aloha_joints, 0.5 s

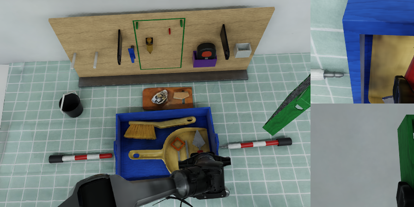R joints -51 61 -63 85 62 21, 310 -362 457, 98 21 -4, -8 19 -98, 5. L joints -74 125 -92 30 54 87, 225 -118 47, 43 -4 -90, -5 100 -6, 18. Camera 12 -9 858, 45 3 -89, 0 -100 -4
[-1.296, 2.189, -1.610, 0.531, 0.941, 1.522, 0.18, -0.895, 1.063, -1.099, 1.483, 1.090, 0.363, 0.05]

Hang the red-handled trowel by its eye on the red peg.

[-1.226, 2.084, -1.706, 0.564, 1.049, 1.134, 0.00, -0.895, 1.063, -1.099, 1.483, 1.090, 0.363, 0.00]
